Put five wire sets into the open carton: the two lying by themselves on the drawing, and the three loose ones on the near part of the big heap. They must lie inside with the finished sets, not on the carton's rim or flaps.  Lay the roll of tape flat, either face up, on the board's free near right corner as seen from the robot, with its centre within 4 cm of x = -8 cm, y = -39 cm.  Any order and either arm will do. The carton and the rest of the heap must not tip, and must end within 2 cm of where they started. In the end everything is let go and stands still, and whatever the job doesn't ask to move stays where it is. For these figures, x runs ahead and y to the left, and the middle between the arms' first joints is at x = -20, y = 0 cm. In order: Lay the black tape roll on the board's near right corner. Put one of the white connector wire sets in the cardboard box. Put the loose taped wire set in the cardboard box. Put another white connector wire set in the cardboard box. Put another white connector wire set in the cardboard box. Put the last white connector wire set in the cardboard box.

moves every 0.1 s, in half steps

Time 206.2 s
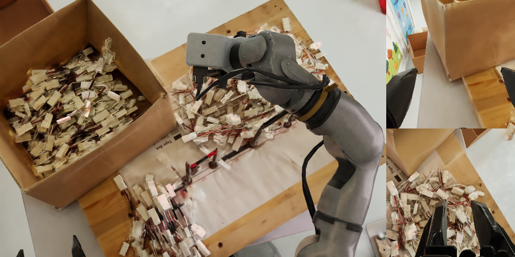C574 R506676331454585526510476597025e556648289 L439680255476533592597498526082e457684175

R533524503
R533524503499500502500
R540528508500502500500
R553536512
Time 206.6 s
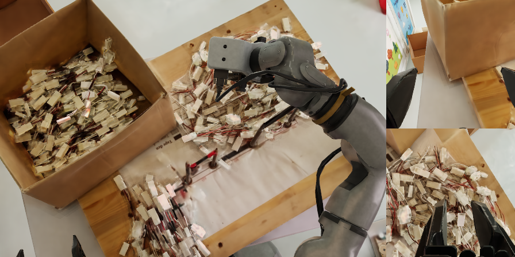C574 R515683333457586527513476596025e563651288 L439680255476533592597498526082e457684175

R533522508501502503500
R523518506501500503500
R519516507501502503500
R523518508e514518496
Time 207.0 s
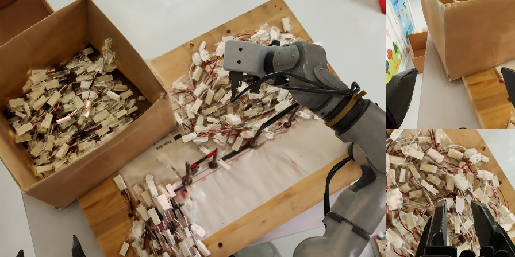C574 R522688334459587527514477596025e567653286 L439680255476533592597498526082e457684175

R516514508499502502500e510516497
R512502508
R507496509
R512500508501502503500
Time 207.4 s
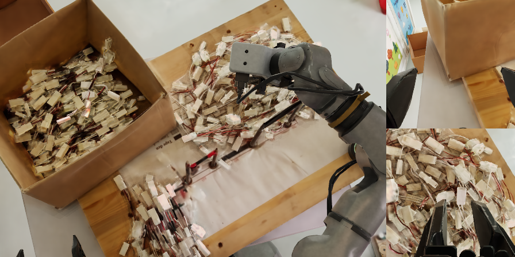C574 R524691334459587527514477596025e568655285 L439680255476533592597498526082e457684175

R510500508
R508500507502504501500
R508502507
R508502507
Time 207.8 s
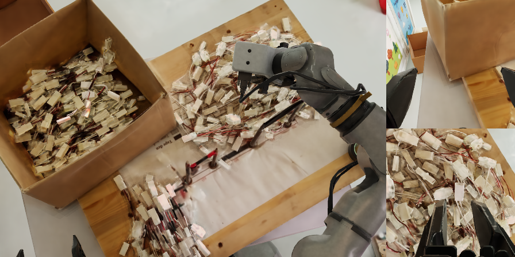C574 R526692335460588527515477596025e569655285 L439680255476533592597498526082e457684175

R509502505
R506498506
R502496505
R501496504
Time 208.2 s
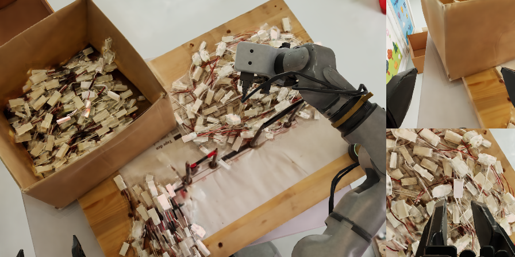C574 R527692335460587528515477596025e569655285 L439680255476533592597498526082e457684175

R501496503
R501496503
R501496503
R499496504
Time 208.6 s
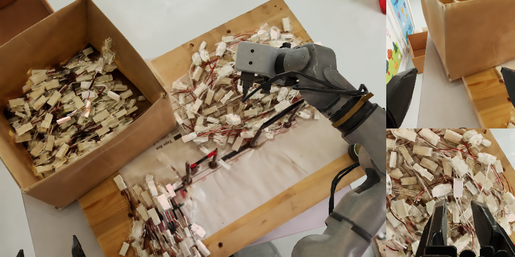C574 R527692335460587528516477596025e569655285 L439680255476533592597498526082e457684175

R499496502
hold
hold
hold
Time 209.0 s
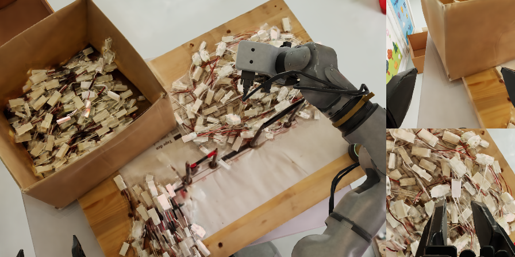C574 R527692336460587528516477596025e569655285 L439680255476533592597498526082e457684175

R490514503500498500500
R483528507500494500500
R480534510
R483530511
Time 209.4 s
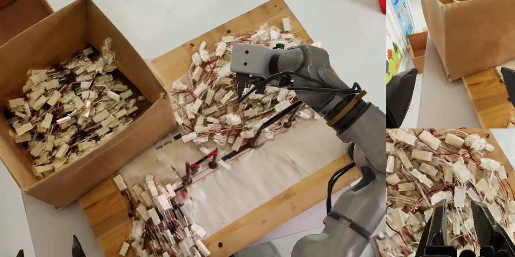C574 R524696337458587527514477596025e568657286 L439680255476533592597498526082e457684175

R490524509
R493520508
R496514505501500498475
R499508504501500498475
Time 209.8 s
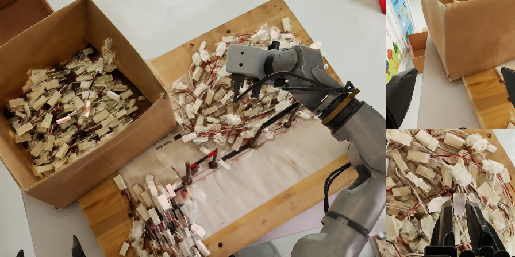C574 R523699338458587527514477596011e567658287 L439680255476533592597498526082e457684175

R499506502501500498488
R500506500500500500490
R500504500500500500490
R498504499498500499490
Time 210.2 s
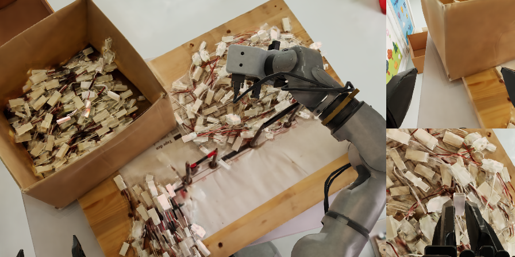C574 R523699338459587528514476596011e567658287 L439680255476533592597498526082e457684175

R498488499
R498474499
R500446500
R504426501
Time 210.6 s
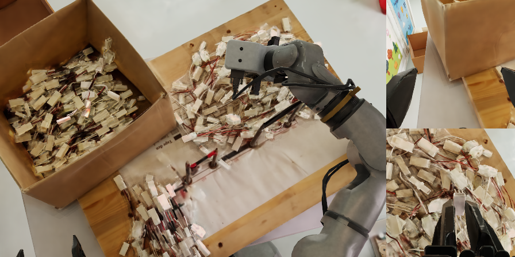C574 R522693338458587526513477596010e566657287 L439680255476533592597498526082e457684175

R506446502
R509478503
R508500501
R504498501
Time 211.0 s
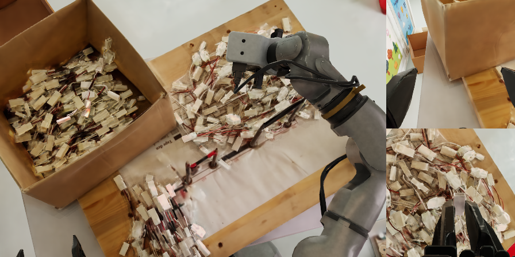C574 R522688338458587527514477596010e565654287 L439680255476533592597498526082e457684175

R504498501
R504498501
hold
hold
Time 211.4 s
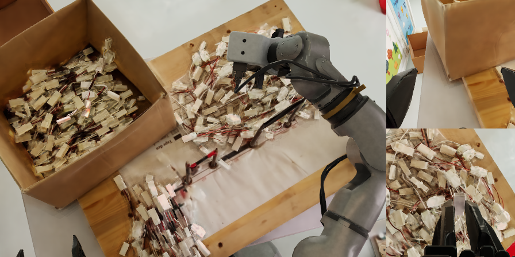C574 R523688338459587527514477596011e565654287 L439680255476533592597498526082e457684175

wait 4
R482458490505488504490
R463416479507478509490
R446418466509476510490
R440446460508480507490
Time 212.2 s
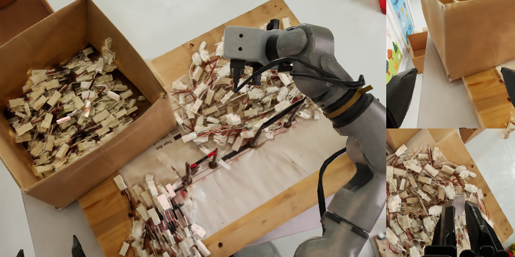C574 R517676335452584527506472596011e564651287 L439680256476533592597498526082e457684175

R435468456506482506490
R445476464504484506490
R443478463504486506490
R438478459506486506490
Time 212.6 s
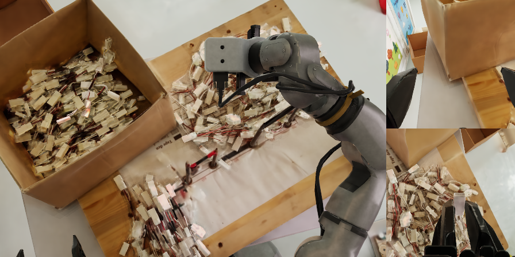C574 R508671329448581527499468595011e561649288 L439680256476533592597498526082e457684175

R426474451506484506490
R445480464505488504490
R444480466505488504490e468502512
R441478464504488506490e462502512
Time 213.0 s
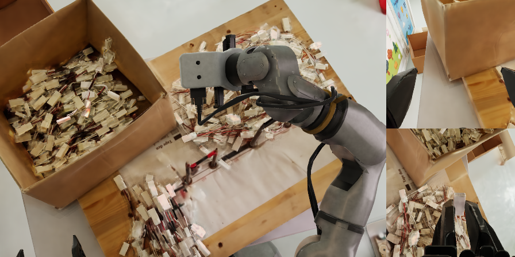C574 R497667322444579525492465593011e557648289 L439680256476533592597498526082e457684175

R430472458508486507490
R451478470507492505490
R450476472507492505490
R441474469507490505490
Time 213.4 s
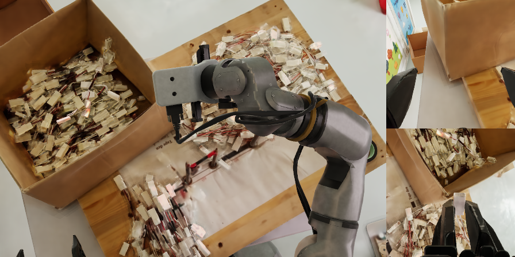C574 R487663316440577524486461591011e550647290 L439680256476533592597498526082e457684175

R430470463508486507490
R450476478506492506490
R450476480506492506490
R441472475506492506490
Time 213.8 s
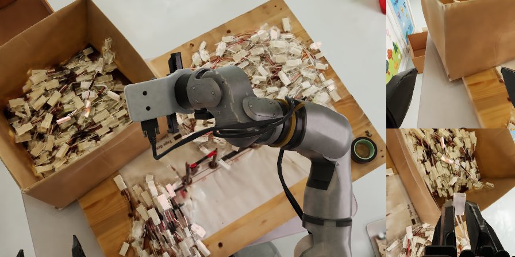C574 R477659310436574522481457588011e542645290 L439680256476533592597498526082e457684175

R430468469508488507490
R450476480507492505490
R448478486506492506490
R438478483506490506490
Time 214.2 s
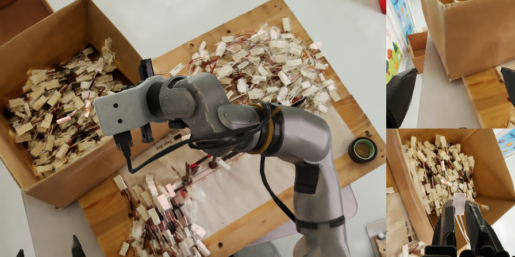C574 R467654305432570520477453585011e534643288 L439680256476533592597498526082e457684175

R426474476508488507490
R445480487509492505490
R441488492508492507490
R432492493509490510490
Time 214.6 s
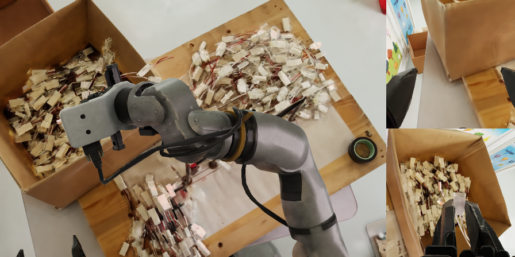C574 R456651302428567518473449581011e526641285 L439680255476533592597498526082e457684175

R416494485511484510490
R446492496508490507490
R454512509508494507490
R451536512508494507490
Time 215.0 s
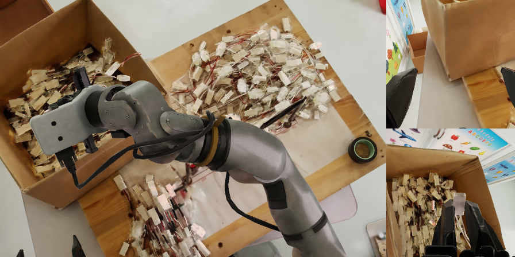C574 R445652301423562516470444577010e519643281 L439680255476533592597498526082e457684175

R434554506510490508490
R457536514506494506490
R466544513507496505490
R474558520505498504490
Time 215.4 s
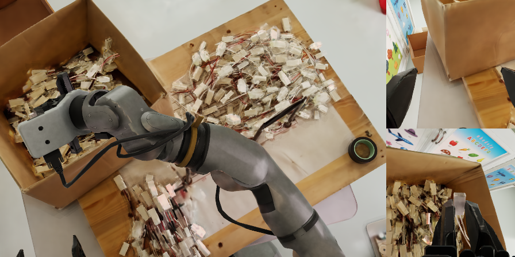C574 R437660303421559515470441575010e514648280 L439680255476533592597498526082e457684175

R469576517506498502490
R475556510506496502490
R481548510506498502490
R485546512
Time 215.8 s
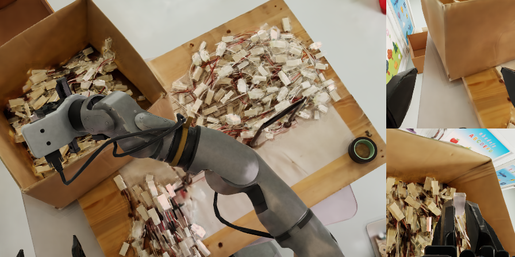C574 R434669305420558515470439574010e512654280 L439680256476533592597498526082e457684175

R487548508
R487540506504498501490
R490532503
R492522499
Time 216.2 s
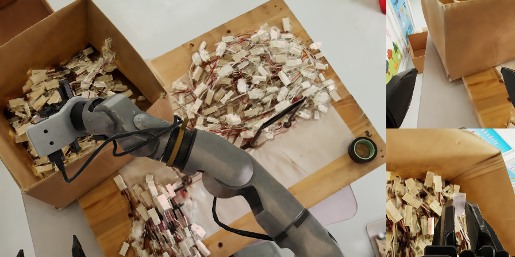C574 R432677308419557516471439573010e511658280 L439680256476533592597498526082e457684175

R494518498
R494518498
R494518498
R493518495
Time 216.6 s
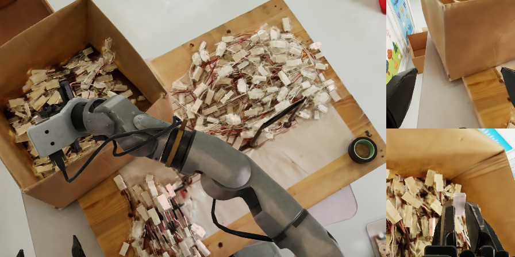C574 R432679308419557516471438573010e510659279 L439680256476533592597498526082e457684175

R494516498504498499490
R494518498
R494516498
R495514496
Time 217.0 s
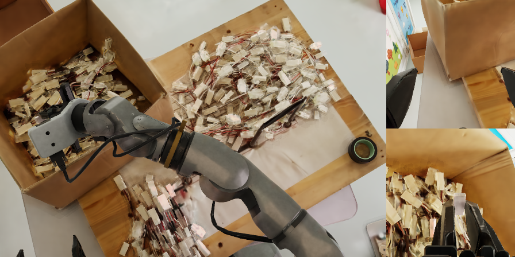C574 R432681309419556517471437573010e510660279 L439680256476533592597498526082e457684175

R497508497501500498520
R498506495501498498520
R498506493501498498515
R496502492
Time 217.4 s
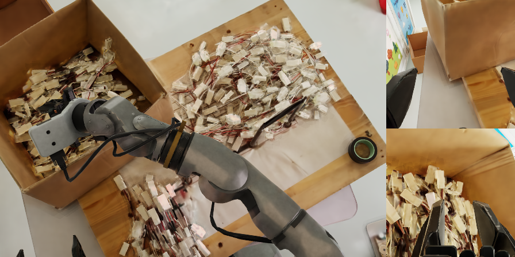C574 R432682309420557517471438573029e509660279 L439680256476533592597498526082e457684175

R497502490
hold
R498500495
hold
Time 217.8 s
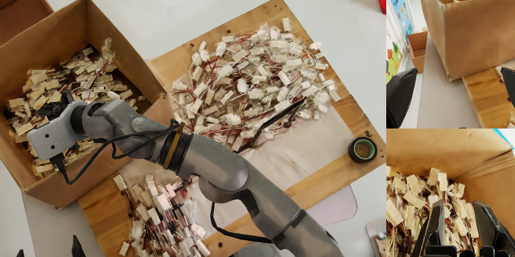C574 R431682308420557517470437572029e509660279 L439680256476533592597498526082e457684175

hold
hold
hold
R518464498497500497500
R539428499494502492500
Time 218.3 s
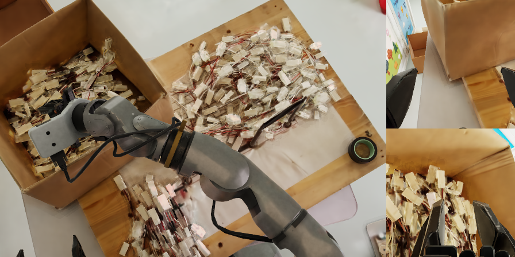C574 R433679309421558517470438573029e511659280 L439680256476533592597498526082e457684175

R559428495492502487500
R571452504489504483500
R576470508487504483500
R554478502489502488500
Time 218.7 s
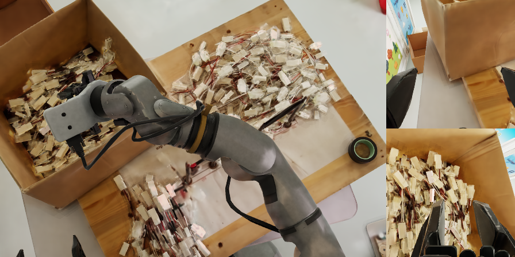C574 R445670311427566516467445577029e519653285 L439680256476533592597498526082e457684175

R555482500491502488500
R564482505492502487500
R579476515493506485500
R556482503493502489500
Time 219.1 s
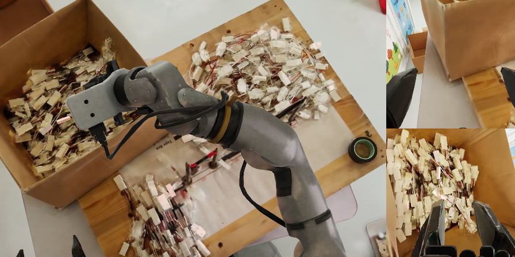C574 R457667313433572515465451580029e526649288 L439680256476533592597498526082e457684175

R559486506491504488500
R566488504490506486500
R580484509490508481500
R560488504492506487500
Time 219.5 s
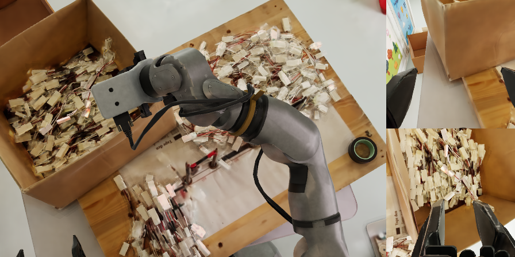C574 R468664315440579514464458583029e533646289 L439680256476533592597498526082e457684175

R560498504493506485500
R570504506491508482500
R582504508490510480500
R562504505493508485500
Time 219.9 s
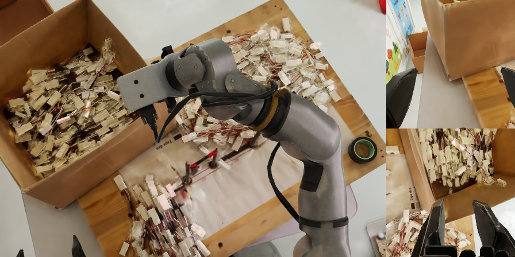C574 R481665316449585512463466587029e539644289 L439680256476533592597498526082e457684175

R558516503493508485500
R563524507493508485500
R576530514491510482500
R557526512495508485500
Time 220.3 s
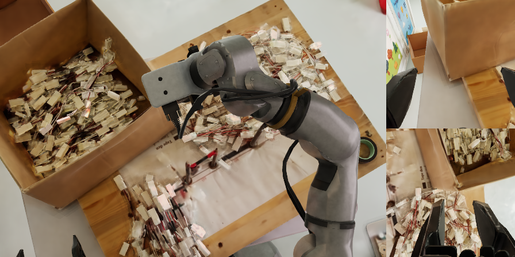C574 R492668317458590510465474590029e546644290 L439680256476533592597498526082e457684175

R555530513496508486500
R558538516496506486500
R569544520495508485500e544504494
R552532514497506490500e532498492
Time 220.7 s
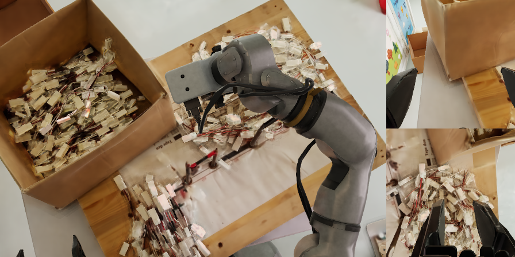C574 R502674320467594510467478592029e552645289 L439680256476533592597498526082e457684175

R549536511495504490500
R552540514495504490500
R564546523495506490500
R547536517496504492500
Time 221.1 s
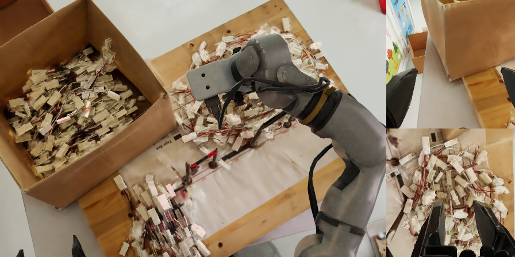C574 R512682322473596507468484593029e558647288 L439680256476533592597498526082e457684175

R547534518498502493500
R553538523499504491500
R563544526497506490500
R547534523498504493500
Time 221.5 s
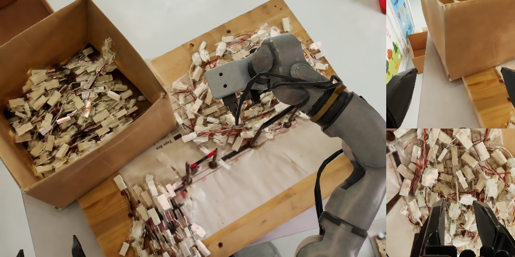C574 R521689325479598505469488594029e561649288 L439680256476533592597498526082e457684175

R540528520498504493500
R533526520498506493500e503500499
R534526518498506493500e501498498
R531524515498506495500
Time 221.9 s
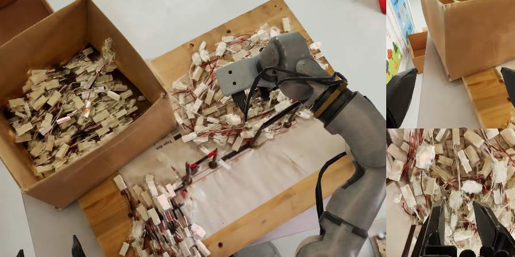C574 R526694327484599504469491595029e562649288 L439680256476533592597498526082e457684175

R524520511498506495500
R518514510499506497500
R516512510
R512510508499502497500
